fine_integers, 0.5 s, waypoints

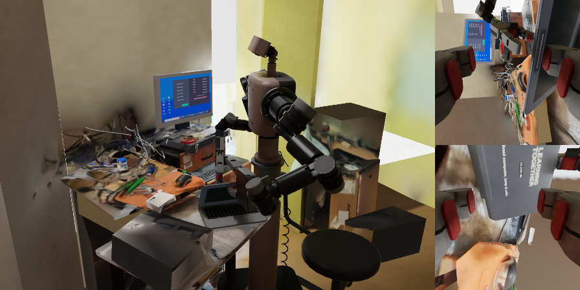R 250 65 103, 11 93 -34, 3 34 94, 106. L 219 224 212, 18 -98 -12, -2 12 -99, 106. Camera 440 1775 919, -10 -93 -34, -99 10 0
25032,6536,10350,1339,25150,17568,10572,21887,22400,21244,-2027,22568,-20034,10600

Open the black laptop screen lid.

25031,6536,10349,1339,25150,17568,10543,22262,19760,23003,-2048,22236,-20398,10600
